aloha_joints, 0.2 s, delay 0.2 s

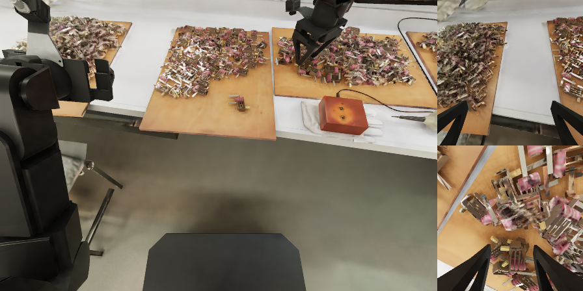R joints -94 29 114 -65 -102 2 71, 677 -208 37, 0 0 -100, 58 -81 -1, 50. L joints 13 -18 5 128 12 1 -84, 530 287 108, 84 8 -54, 0 -99 -13, 99. Torso joints 140. Base. Camera 219 23 366, 50 0 -87, 0 -100 0
[0.223, -0.316, 0.089, 2.240, 0.214, 0.024, -1.466, 0.99, -1.632, 0.507, 1.997, -1.139, -1.789, 0.037, 1.238, 0.50, 0.140, 0.000, 0.000, 0.000]

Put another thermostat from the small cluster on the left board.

[0.223, -0.316, 0.089, 2.240, 0.214, 0.024, -1.466, 0.99, -1.626, 0.507, 1.997, -1.133, -1.788, 0.038, 1.235, 0.50, 0.140, 0.000, 0.000, 0.000]
